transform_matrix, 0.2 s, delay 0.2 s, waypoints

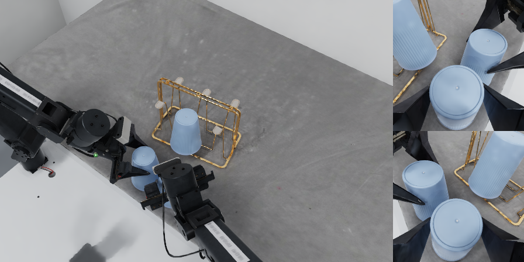R 151 -53 82, 44 65 -62, 86 -51 7, 65. L 148 27 83, 47 -65 -60, -80 -59 1, 64. Camera -170 -358 896, 47 34 -82, 60 -80 1
right matrix: 0.268 0.855 0.444 0.151 0.560 -0.513 0.650 -0.053 0.784 0.074 -0.617 0.082; gripper: 0.065
left matrix: 0.363 -0.804 0.471 0.148 -0.480 -0.595 -0.645 0.027 0.799 0.008 -0.602 0.083; gripper: 0.064

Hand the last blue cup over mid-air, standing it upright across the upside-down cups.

right matrix: 0.272 0.855 0.443 0.151 0.563 -0.514 0.647 -0.054 0.781 0.074 -0.621 0.081; gripper: 0.081
left matrix: 0.367 -0.807 0.463 0.148 -0.486 -0.590 -0.644 0.028 0.793 0.011 -0.609 0.082; gripper: 0.082
